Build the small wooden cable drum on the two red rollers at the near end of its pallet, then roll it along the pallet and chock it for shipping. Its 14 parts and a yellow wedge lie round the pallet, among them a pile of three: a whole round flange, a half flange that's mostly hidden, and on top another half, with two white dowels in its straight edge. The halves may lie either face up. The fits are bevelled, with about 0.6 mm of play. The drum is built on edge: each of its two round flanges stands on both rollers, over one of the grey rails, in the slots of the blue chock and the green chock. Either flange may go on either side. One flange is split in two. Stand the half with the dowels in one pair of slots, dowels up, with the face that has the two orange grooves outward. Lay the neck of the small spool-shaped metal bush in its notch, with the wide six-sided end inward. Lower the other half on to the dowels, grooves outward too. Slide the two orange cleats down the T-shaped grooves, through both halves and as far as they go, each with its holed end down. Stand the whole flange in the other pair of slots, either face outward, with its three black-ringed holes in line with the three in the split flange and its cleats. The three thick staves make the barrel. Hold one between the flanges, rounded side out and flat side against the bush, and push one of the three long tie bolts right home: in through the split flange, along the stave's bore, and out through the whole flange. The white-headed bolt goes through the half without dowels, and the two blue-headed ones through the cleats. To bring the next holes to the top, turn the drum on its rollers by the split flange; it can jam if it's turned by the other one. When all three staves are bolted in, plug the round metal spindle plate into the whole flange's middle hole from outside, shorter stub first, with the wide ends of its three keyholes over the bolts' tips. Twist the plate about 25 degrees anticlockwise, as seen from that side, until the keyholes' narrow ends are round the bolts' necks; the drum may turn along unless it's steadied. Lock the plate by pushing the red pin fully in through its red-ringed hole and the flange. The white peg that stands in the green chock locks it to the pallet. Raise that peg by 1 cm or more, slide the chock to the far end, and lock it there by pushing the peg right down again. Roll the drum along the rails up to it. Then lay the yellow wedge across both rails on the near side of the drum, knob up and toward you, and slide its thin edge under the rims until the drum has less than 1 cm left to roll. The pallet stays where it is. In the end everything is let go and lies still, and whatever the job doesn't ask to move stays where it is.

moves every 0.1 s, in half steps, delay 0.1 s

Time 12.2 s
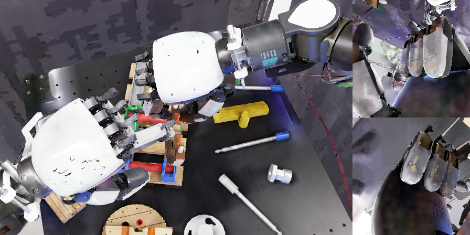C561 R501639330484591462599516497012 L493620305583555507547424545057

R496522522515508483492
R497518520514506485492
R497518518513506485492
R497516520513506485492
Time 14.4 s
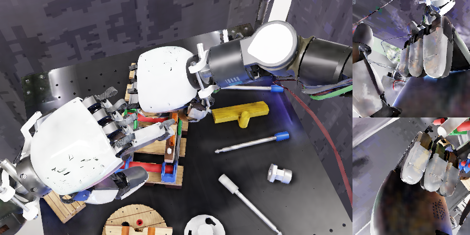C561 R501651336499597475599497487012 L493620306583556507547424546057

R500514500
R498516499
R499516498
R498512501
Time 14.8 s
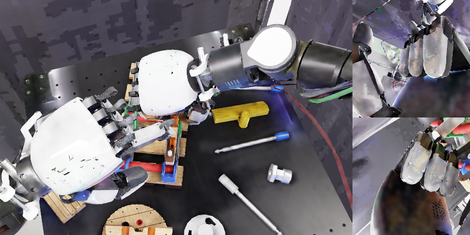C561 R501653336499597475599497486012 L493620306583556507547424546057

R498506499
R498504499
R498504499
hold
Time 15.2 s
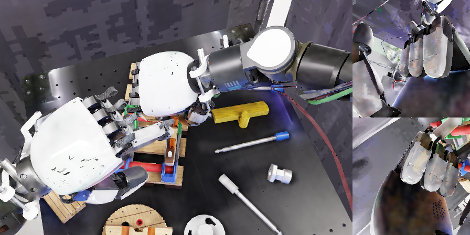C561 R501653336499597474599498486012 L493620306583556507547424546057

R498504499
hold
hold
hold
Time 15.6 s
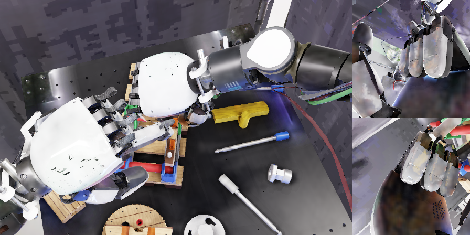C561 R501654336499596474599497486012 L493620306583556507547424546057

hold
hold
hold
hold
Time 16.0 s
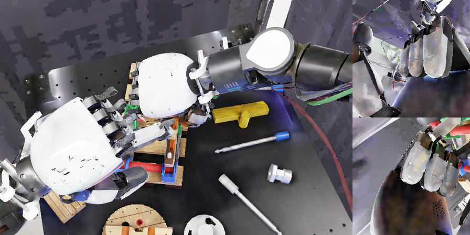C561 R501654336499596474599497486012 L493620306583556507547424546057

R499500502502502499529 L475506499489488503500
R499500502502502499529 L448510500478476504500
R501474502500500500522 L429510501475470508500
R507446498494498500514 L425506502475470510500
R505432504498498501509 L425506502475470510500
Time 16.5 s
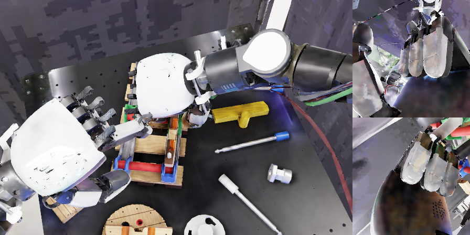C561 R500651336500597474599497487029 L483622306580559512540434563057

R509432511500500500507 L425506502477470508500
R537452494499502502524 L432506500479472507500
R560464477500502506524 L440502500479476507500
R570474474500504508519 L450502501484480506500
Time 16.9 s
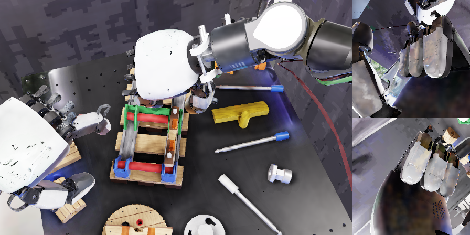C561 R503640335497597476599500488042 L471623307575565516530446579057

R579484476498506506512 L452502501486480506500
R582492473497506503508 L452502501484480506500
R581498469495506503506 L454502500484480506500
R581504469497506503505 L450502501484480506500
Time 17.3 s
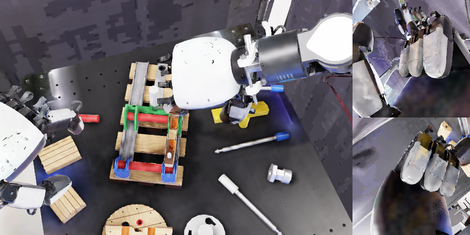C561 R515638330494597477599503486049 L462624307570569518522455587057

R583506469497506503505 L451504499482480505500
R579508468495506505505 L452504501486482506500
R577514469495506505505 L444504501483478508500
R576522467495506505500 L437506501479474509500
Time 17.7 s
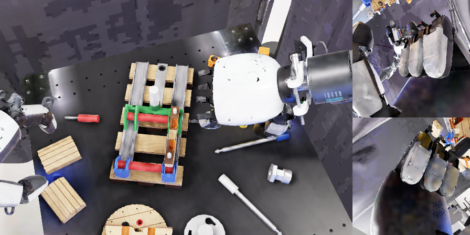C561 R528641325491597479599507486050 L454625308566573518511467594057

R557516472493506504500 L448504500485480508500
R549520472491506504500 L473500501496492505500
R549526474495504505500 L492500500
R548538468491504504500
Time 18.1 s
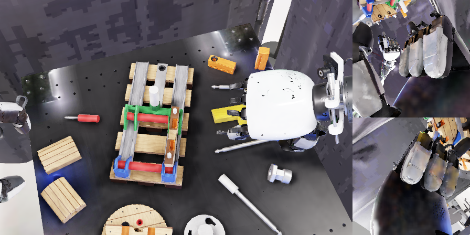C561 R538646322488597480599509485050 L447625308562576519504473596057

R542536474490506506500
R530526483493506504500
R517522484493504504500
R511520489495502505500
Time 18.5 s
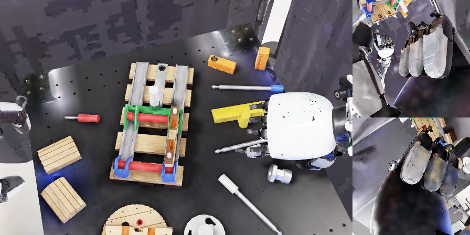C561 R544652319487597479598510484050 L447626308562576519504473596057

R508520488493502504500
R507518491495502503500
R503512490
R503512490
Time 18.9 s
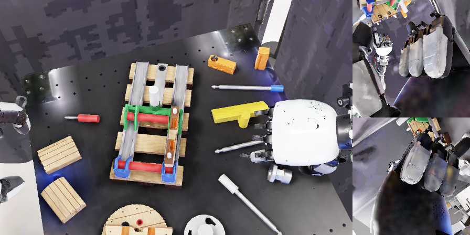C561 R546657318486597478598511483050 L447626308562576519504473596057

R502510492
R504510493
R502508494
R500502494
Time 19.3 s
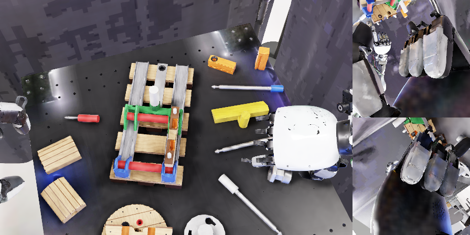C561 R547659317486597478598511483050 L447626308562576519504473596057

R499498496
R499494496
R499494496
R499494498
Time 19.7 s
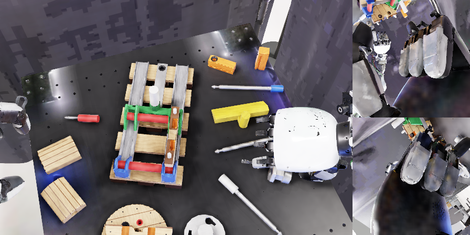C561 R547660317486596478598511483050 L447626308562576519504473596057

R499494498
R499496498
hold
hold
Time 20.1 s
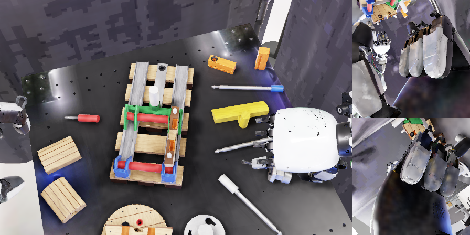C561 R546660317485596477598511483050 L447626308562576519504473596057

R501512502499502502500
R503524503
R504528501
R499524498
R497520497
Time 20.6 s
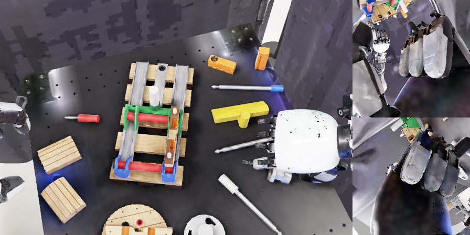C561 R547663318484596477598512482050 L447626308562576519504473596057

R497520497
R499516498
R499514498499500502489
R498516499500500500489
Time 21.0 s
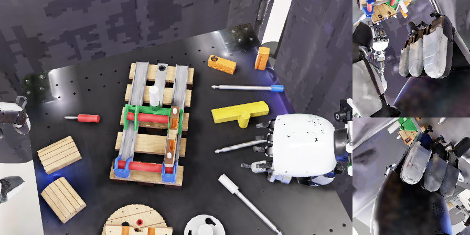C561 R547666318484596477598512482050 L447626308562576519504473596057

R498516499498500499493
R497510497500500500460
R497506497500500500460
R497504495498500499470
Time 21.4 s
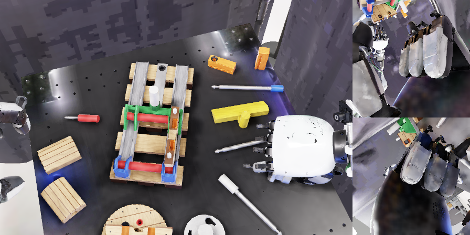C561 R547667318483596478597513482034 L447626308562576519504473596057

R499504496498500499470
R499504498498500499470
R499504498
R499504498
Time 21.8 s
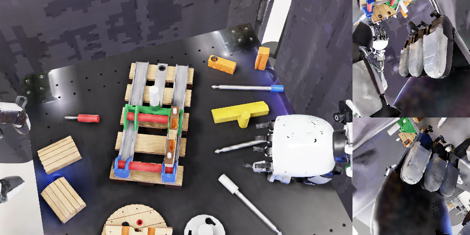C561 R547667318483596477597513481034 L447626308562576519504473596057

R499504498
R499504498
R499502498
hold
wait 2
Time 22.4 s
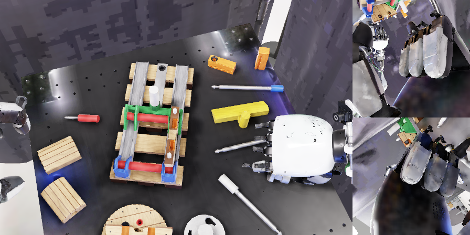C561 R547667318483596477597513481034 L447626308562576519504473596057

hold
R489460501
R478416506499498498490
R469398516502496499490
R472400534511498499490
R472422534509500496490
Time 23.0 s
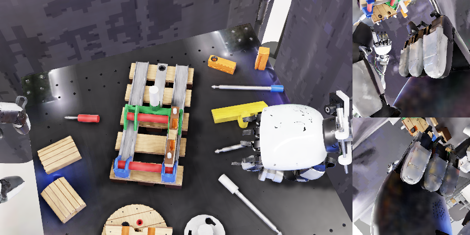C561 R540654317487595472598508482034 L447626308562576519504473596057

R461434527507496498490
R451442526508494500490
R444448528506494500490
R438460529505496497490
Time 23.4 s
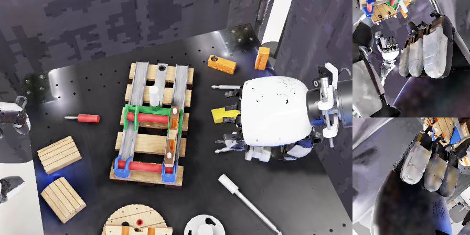C561 R531643320488595471598507483034 L447626308562576519504473596057

R432468529505494497490
R438476520503494497490
R435484517501494498490
R432492521501494496490
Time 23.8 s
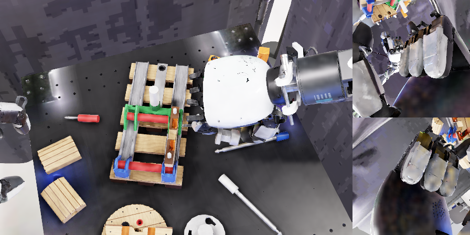C561 R519639324491596472599504485034 L447626308562576519504473596057

R430494520499494496490
R437500516499494496490
R449506513497494497490
R462510510497496497490
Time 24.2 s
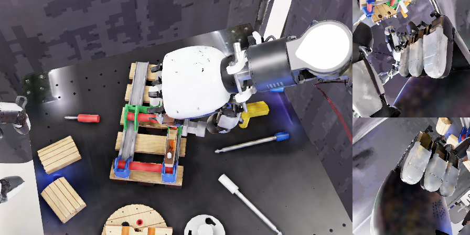C561 R506640327495596471599502488034 L447626308562576519504473596057

R471508508
R479506507497498497490
R485504508
R492502508
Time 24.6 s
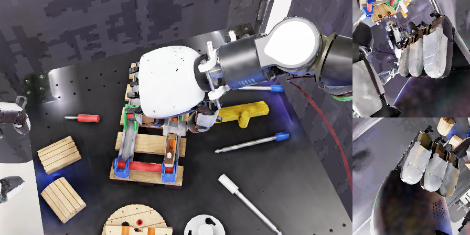C561 R501642328497595470599500489034 L447626308562576519504473596057

R498506506
R505510504
R510512503
R512512503
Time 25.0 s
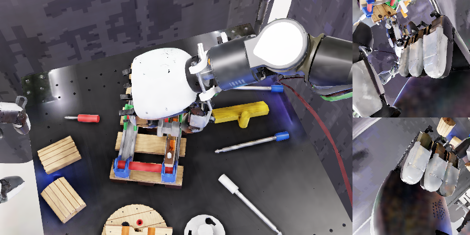C561 R499644328497595470599500490034 L447626308562576519504473596057

R509506505
R509500505
R509496505
R509496507
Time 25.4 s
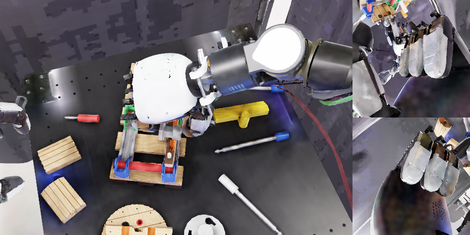C561 R499645328497595470599499490034 L447626308562576519504473596057

R509496507
R509496505
R507496504
R505496504
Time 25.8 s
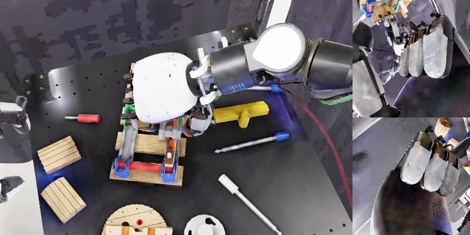C561 R500645328497595469599499489034 L447626308562576519504473596057

R503496503
hold
hold
hold
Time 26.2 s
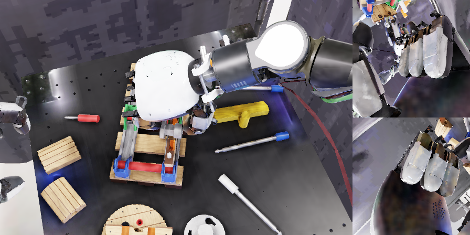C561 R500645329497595469599500489034 L447626308562576519504473596057

hold
R500506500502498501490
R499512502503496503490
R499516498
R501518496
R499516498
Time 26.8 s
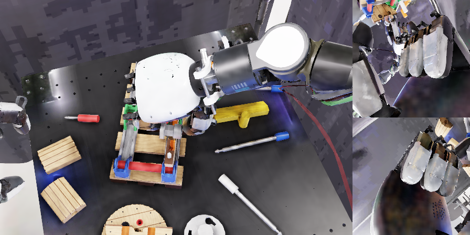C561 R500646329496596471600501491034 L447626308562576519504473596057

R499516498
R499518498
R497518495
R497512495
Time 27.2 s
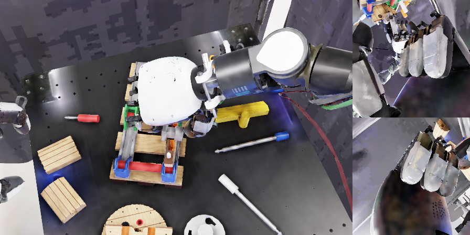C561 R500649329495595471600502490034 L447626308562576519504473596057

R497510495
R497508495
R497508497
R497508497
R495508496
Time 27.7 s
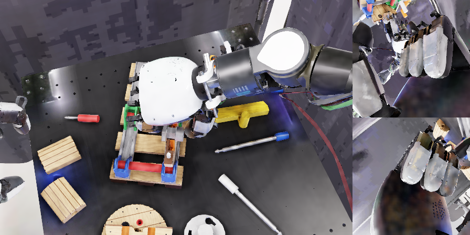C561 R501649329495595470599502490034 L447626308562576519504473596057

R495506495
R495506495
R495506496
R497506497
R497506497
R495506496
R497506497
R495504495
R499492498
R503478503
R503472503
R503470503
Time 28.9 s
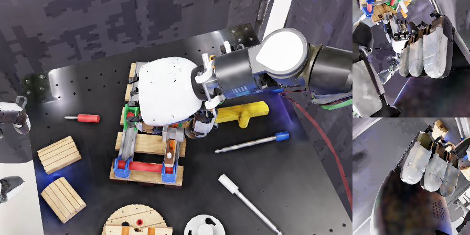C561 R500647329496595470600501491034 L447626308562576519504473596057

R503480503
R507490506
R505494504
R505494504
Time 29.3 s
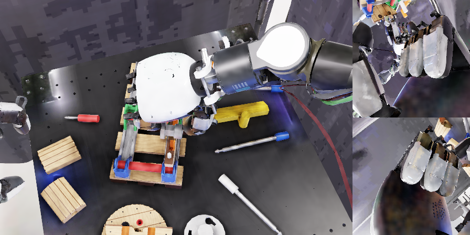C561 R500646329496596471600501491034 L447626308562576519504473596057

R505494504
R505494504
R505494504
R502496501
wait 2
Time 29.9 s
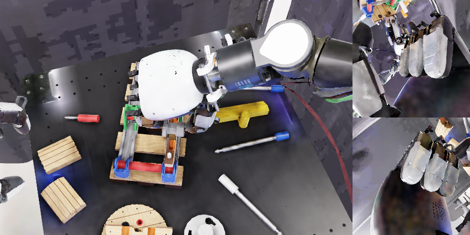C561 R501645329496595471600501491034 L447626308562576519504473596057

hold
hold
R500500500504498501490
R498502499508496502490
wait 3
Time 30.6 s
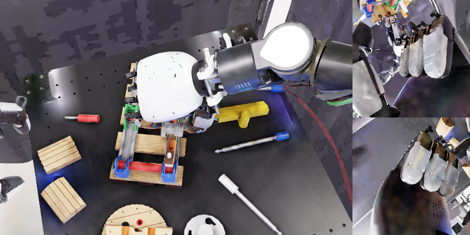C561 R500645329496596474600502493034 L447626308562576519504473596057

hold
hold
hold
R498506499
R498512499
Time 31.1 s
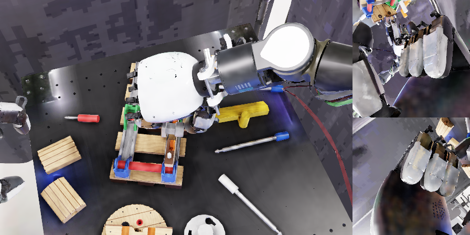C561 R500645329495596474600503493034 L447626308562576519504473596058

R498512499
R498512499
R496512499
R496510499
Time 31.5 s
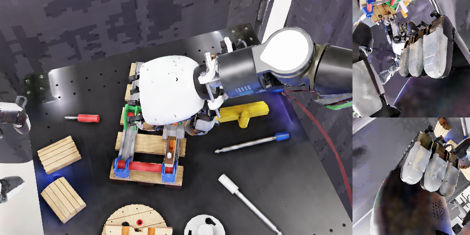C561 R501647330495596474600503492034 L447626308562576519504473596058

R497512497
R499514498
R499510498
R498506499
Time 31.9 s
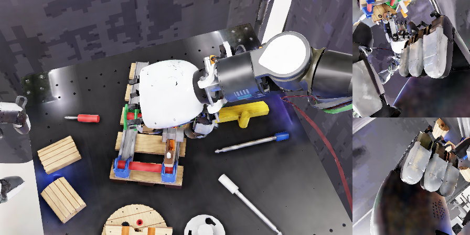C561 R501649329495596474600503492034 L447626308562576519504473596058

R498502499
hold
hold
R496502499
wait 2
